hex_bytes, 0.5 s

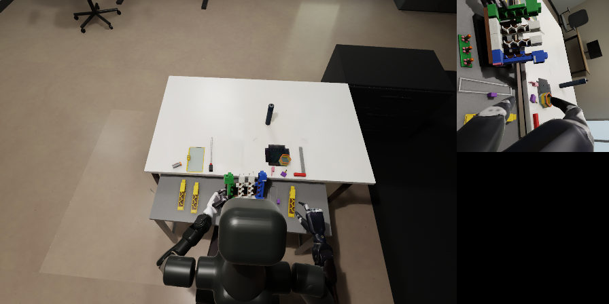R 330 1104 384, -50 42 76, 14 -83 55, 46, tips -10 79 175, -10 141 187, -17 88 124, -37 96 123, -56 103 119. L 10 1242 516, 88 -33 34, -15 48 87, 34, tips -10 92 166, -12 152 169, 6 108 114, 22 106 114, 43 109 112. Camera 1281, 1 85 53, 100 -1 0

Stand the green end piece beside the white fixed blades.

8008008008008008007E88008008008008008008008008008008008008008008008048057EC8197F47FC92C800800800800800800800800800800800800800800800
